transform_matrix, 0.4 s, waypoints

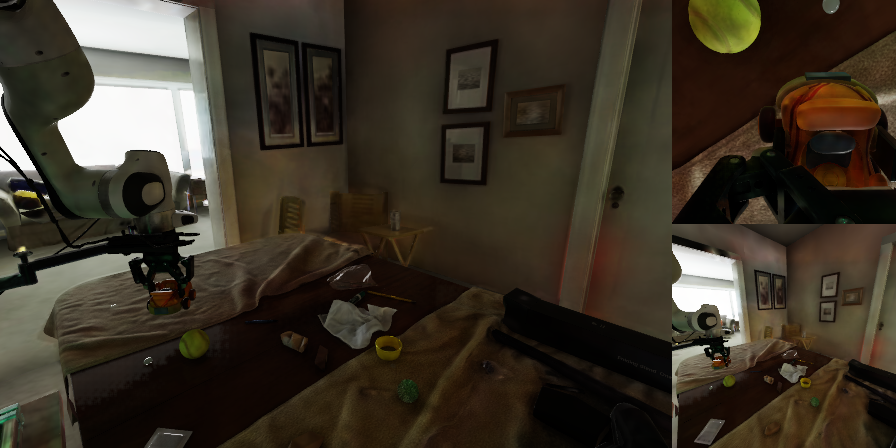R 363 362 118, 1 3 -100, -81 59 1, 65. Camera 203 -467 487, 63 73 -26, 76 -65 -2
matrix: -0.589 -0.808 0.008 0.363 -0.808 0.589 0.031 0.362 -0.030 0.012 -0.999 0.118; gripper: 0.065

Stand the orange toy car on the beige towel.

matrix: -0.619 -0.785 0.003 0.355 -0.785 0.619 -0.001 0.418 -0.001 -0.003 -1.000 0.092; gripper: 0.025
